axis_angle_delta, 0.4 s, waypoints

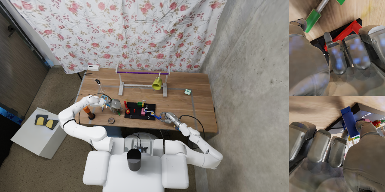R 373 -169 64, 2 71 -71, -100 3 0, 17, tips -58 -148 234, -56 -174 235, -29 -143 139, -8 -144 135, 11 -149 126. L 434 244 55, 16 8 -98, 48 -88 1, 39, tips -67 142 221, -66 192 223, -33 154 124, -12 156 120, 8 162 113. Camera -193 -43 1420, 51 2 -86, 5 -100 0

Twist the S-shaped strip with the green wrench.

right position: 6.2 -1.5 0.0; rotation: -0.11 -0.81 -0.58 0.3; gripper: 0.0; index: 0.0 0.0 0.0; ring: 0.0 0.0 0.0
left position: 0.0 0.0 0.0; rotation: 0.72 0.15 0.68 0.1; gripper: 4.2; thumb: 0.0 0.0 0.0; index: 0.0 0.0 0.0
